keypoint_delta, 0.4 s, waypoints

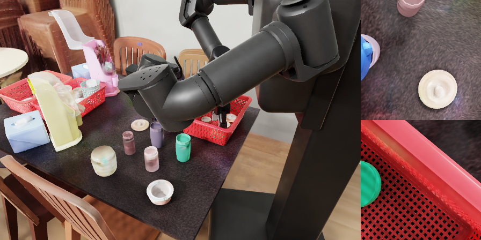R 158 640 876, 0 100 -1, -21 0 98, 77. L -95 540 818, -16 96 21, 46 -12 88, 60. Camera 700, 0 57 82, 100 0 0

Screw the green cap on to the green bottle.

R500501500500500497499500506 L490508516509513462531501478
